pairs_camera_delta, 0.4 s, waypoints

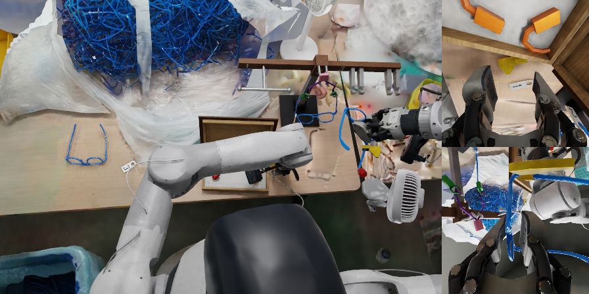R 337 -50 892, -66 3 75, -50 73 -46, 17. L 177 48 1157, -4 21 98, -33 -93 19, 50. Camera 1144, 0 -34 -94

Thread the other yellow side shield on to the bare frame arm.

R: rotation rx=-0.1 ry=+0.0 rz=+0.0 grip=-17 | L: position x=-1 y=+8 z=+25 rotation rx=+0.1 ry=-0.2 rz=-0.2 grip=+1
